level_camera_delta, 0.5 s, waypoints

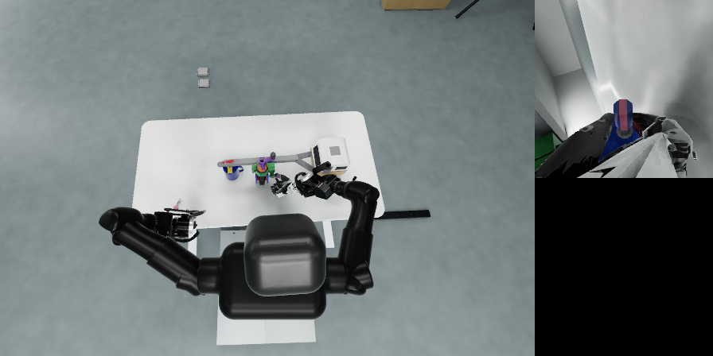R 58 1162 442, -48 39 78, -2 89 -45, 19, tips -17 122 198, -18 161 214, -29 117 165, -49 121 160, -70 124 156. L -283 1151 266, 51 68 52, -83 54 11, 36, tips 19 102 206, 21 168 209, 30 114 158, 51 119 153, 72 125 149. Camera 1207, 1 94 35, 100 -1 0

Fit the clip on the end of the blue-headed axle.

R500500500500500500481t500499500i500500500 L430506514497521539499t500500500i500500500m500500500
